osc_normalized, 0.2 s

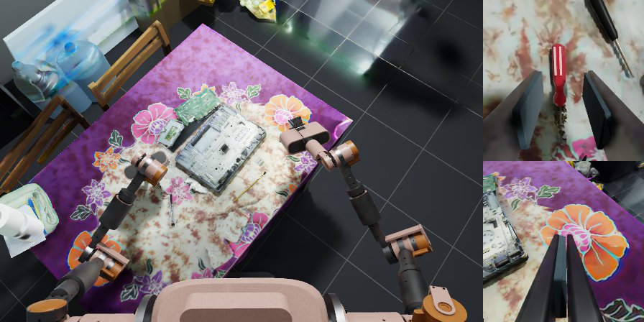R 666 -175 134, 76 26 -60, 33 -94 1, 0. L 526 330 45, 23 12 -97, 48 -88 1, 30. Camera 50 -18 1307, 38 2 -93, -1 -100 -2

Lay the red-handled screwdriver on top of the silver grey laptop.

[0.000, 0.000, 0.000, 0.000, 0.000, 0.000, 1.00, 0.000, -0.001, -0.096, 0.000, -0.001, 0.000, 0.23]
